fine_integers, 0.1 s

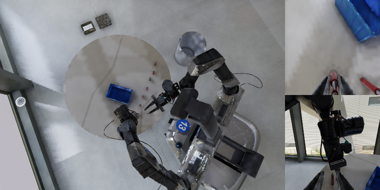R 332 74 585, 42 88 -23, 90 -43 -1, 22. L 405 170 487, 18 -4 -98, -24 -97 0, 12. Camera 313 165 1508, 9 -16 -98, -86 -51 0
33159,7369,58463,-17335,-10876,-13687,2151,40534,16992,48721,30882,-3711,2917,1159

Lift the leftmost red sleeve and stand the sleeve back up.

33155,7373,58465,-17337,-10877,-13685,2122,40338,18232,50101,30645,-4475,3011,0
